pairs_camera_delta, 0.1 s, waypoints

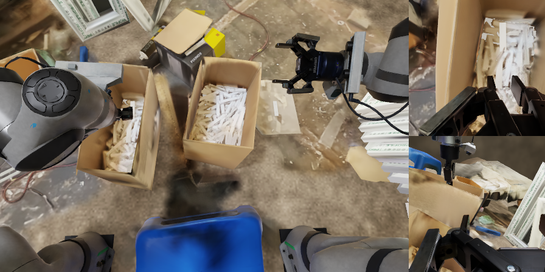R 182 -189 601, -100 -6 -2, 6 -99 -11, 88. L -259 -56 652, -15 1 99, 99 -1 15, 27. Camera 907, 1 -32 -95

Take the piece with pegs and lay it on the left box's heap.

R: position x=+0 y=+1 z=-1 rotation rx=+0.5 ry=+0.5 rz=-0.4 grip=+1 | L: position x=+0 y=-3 z=-59 rotation rx=-1.4 ry=+1.2 rz=+0.7 grip=+1
